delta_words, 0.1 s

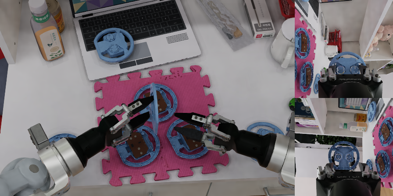R 64 840 412, -94 3 35, 5 100 5, 70. L 7 835 448, 81 2 58, 3 -100 -1, 64. Camera 1007, 0 87 49, 100 0 0

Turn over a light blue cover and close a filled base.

R right 24 down 9 away 6 tipaway 6 ccw 4 tipright 6 open 5 L left 7 down 8 away 9 tipaway 4 cw 5 tipleft 7 close 11
